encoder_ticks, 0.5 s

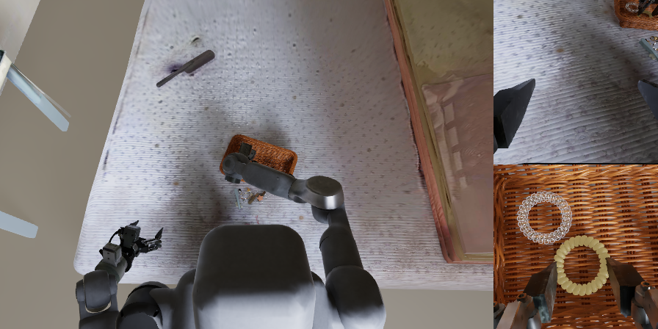R joints 2 88 -68 50 132 -4 61, 614 15 30, 40 -13 -91, -30 -95 0, 46. L joints 115 -75 -72 -135 -20 31 38, 290 340 252, 77 -21 -60, -25 -97 1, 88. Camera -34 6 1380, 44 1 -90, 2 -100 0
2067,3047,1276,2620,3550,2001,2742,46,3354,1200,1233,511,1823,2396,2479,88

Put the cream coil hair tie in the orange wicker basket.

2058,3050,1292,2612,3532,1992,2745,1,3354,1200,1233,511,1823,2396,2479,88
